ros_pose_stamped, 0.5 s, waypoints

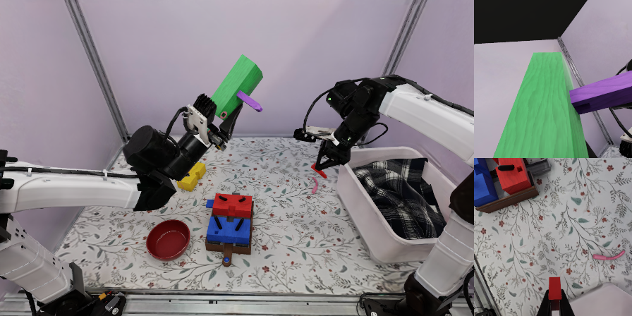R 304 -214 223, 7 34 -94, 92 -38 -7, 9. L 267 33 433, 56 -64 53, -49 -77 -41, 44. Camera -172 9 649, 77 2 -64, 2 -100 -1
right_pose: {position: {x: 0.3043, y: -0.2139, z: 0.2229}, orientation: {x: -0.820, y: -0.543, z: -0.128, w: 0.124}}
right_gripper: {position: 0.0088}
left_pose: {position: {x: 0.2669, y: 0.0326, z: 0.4328}, orientation: {x: 0.380, y: -0.304, z: 0.860, w: 0.151}}
left_gripper: {position: 0.0440}

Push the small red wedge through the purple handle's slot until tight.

right_pose: {position: {x: 0.2841, y: -0.1767, z: 0.3125}, orientation: {x: -0.841, y: -0.410, z: -0.241, w: 0.257}}
right_gripper: {position: 0.0000}
left_pose: {position: {x: 0.2696, y: 0.0322, z: 0.4166}, orientation: {x: 0.395, y: -0.309, z: 0.853, w: 0.147}}
left_gripper: {position: 0.0000}
